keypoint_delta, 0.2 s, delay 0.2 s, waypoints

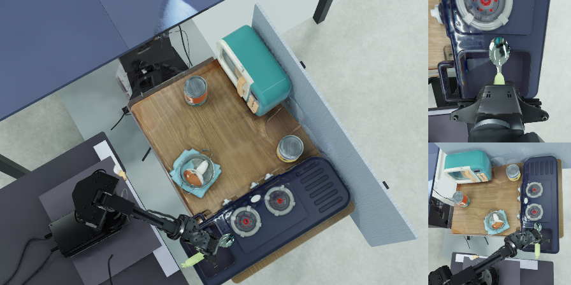R -21 1391 58, 6 99 -12, 50 -13 -85, 19. Camera 1475, 0 97 24, 100 0 0

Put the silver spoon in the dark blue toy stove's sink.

R501506504508498492496501513
